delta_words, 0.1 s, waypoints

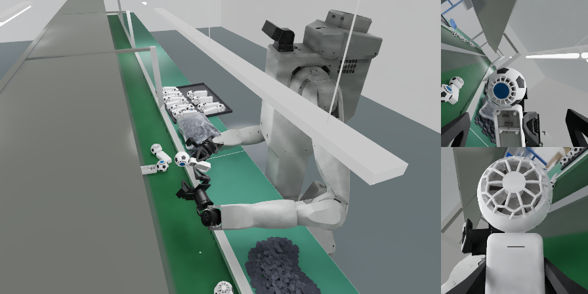R -122 774 1000, -37 -8 -92, -58 80 16, 48. L -132 743 867, -47 -31 83, 61 -79 5, 87. Camera 965, 0 56 83, 100 0 0

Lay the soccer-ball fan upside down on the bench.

R right 34 down 41 away 80 tipaway 22 cw 11 tipright 4 close 42 L right 29 down 24 near 82 tipnear 16 cw 3 tipleft 3 open 2
